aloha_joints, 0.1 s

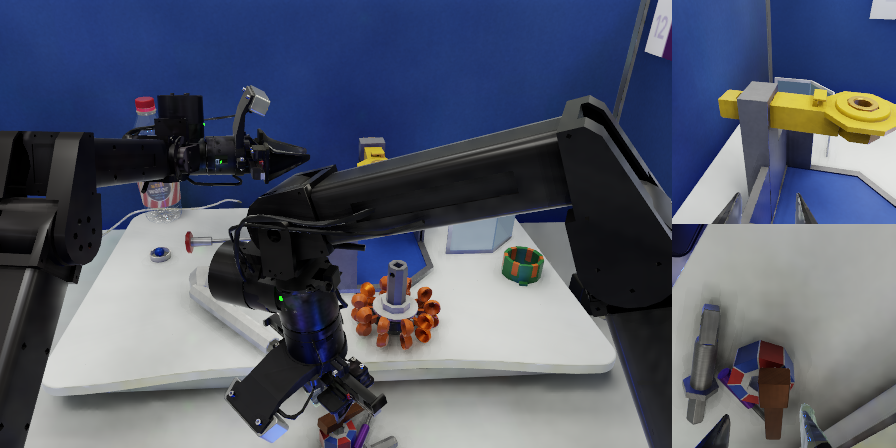R joints 61 116 94 -71 9 -65, 208 9 10, 8 -12 -99, 81 59 -1, 34. L joints -9 138 119 5 67 14, 564 33 166, 20 -98 -8, -98 -20 1, 28. Camera -209 29 465, 88 -6 -48, -7 -100 0
[-0.150, 2.404, 2.085, 0.081, 1.164, 0.252, 0.32, 1.061, 2.022, 1.649, -1.245, 0.166, -1.137, 0.38]

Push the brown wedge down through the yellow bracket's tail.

[-0.150, 2.404, 2.085, 0.081, 1.164, 0.252, 0.33, 1.050, 2.028, 1.616, -1.198, 0.161, -1.139, 0.25]
